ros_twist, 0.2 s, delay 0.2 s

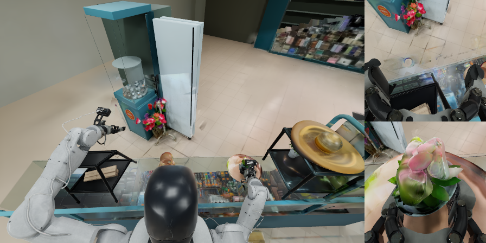R 464 -519 85, 92 -8 -37, -9 -100 -1, 75. L 563 355 432, 80 -19 -57, -24 -97 -1, 120. Camera -67 -43 1105, 70 -1 -71, -2 -100 0

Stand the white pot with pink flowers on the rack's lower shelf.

right_twist: {linear: {x: -0.028, y: -0.143, z: 0.149}, angular: {x: -0.02, y: 0.00, z: -0.36}}
right_gripper: {position: 0.068}
left_twist: {linear: {x: 0.000, y: 0.000, z: 0.000}, angular: {x: 0.00, y: 0.00, z: 0.00}}
left_gripper: {position: 0.120}
